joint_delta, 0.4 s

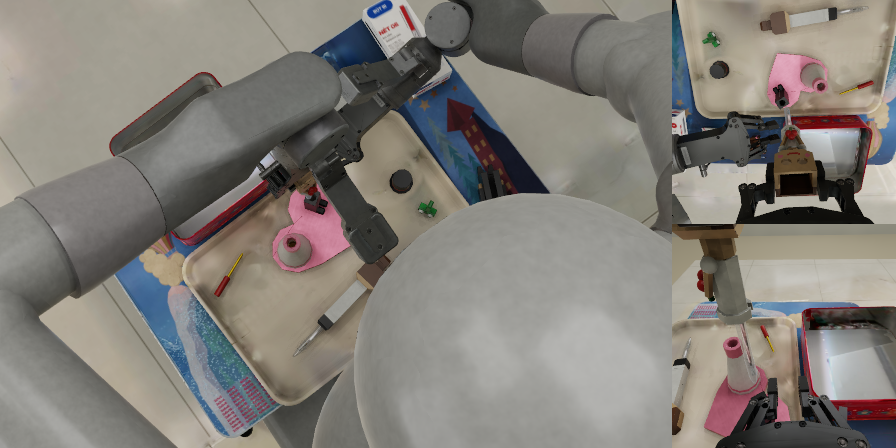R joints 36 26 -82 -38 46 -42 60, 345 -53 119, -6 94 -33, 100 7 1, 19. L joints -92 9 115 -98 1 2 -65, 308 -22 265, 1 0 -100, -6 100 0, 36. Camera 107 74 1241, 13 -9 -99, -59 -81 0

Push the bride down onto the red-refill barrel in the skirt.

R500503498497497502496501 L473538500435414678512488
